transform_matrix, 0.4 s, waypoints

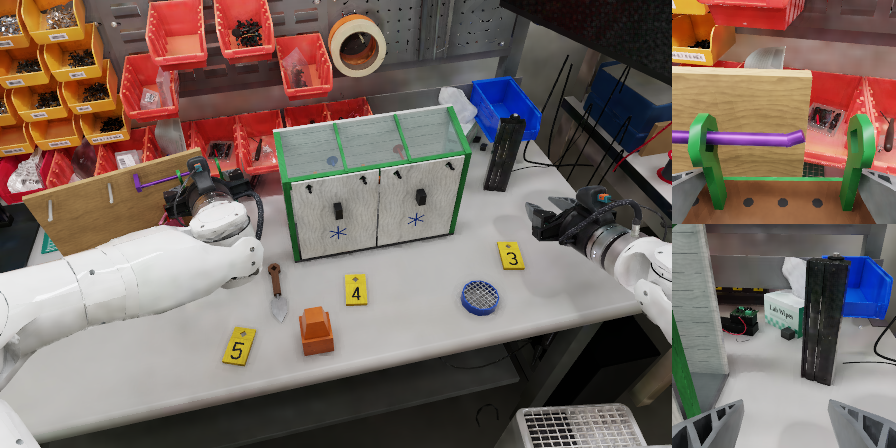R 579 -402 152, 93 19 -33, 20 -98 0, 46. L 668 227 199, 89 30 -35, 33 -94 3, 77. Camera -8 10 774, 69 -3 -73, -8 -100 -3
right matrix: 0.320 0.203 0.925 0.579 0.063 -0.979 0.193 -0.402 0.945 -0.003 -0.327 0.152; gripper: 0.046
left matrix: 0.320 0.326 0.890 0.668 0.142 -0.945 0.295 0.227 0.937 0.032 -0.349 0.199; gripper: 0.077

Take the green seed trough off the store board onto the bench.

right matrix: 0.321 0.203 0.925 0.579 0.063 -0.979 0.193 -0.402 0.945 -0.004 -0.327 0.152; gripper: 0.045
left matrix: 0.318 0.330 0.889 0.673 0.147 -0.943 0.297 0.214 0.937 0.036 -0.348 0.201; gripper: 0.037
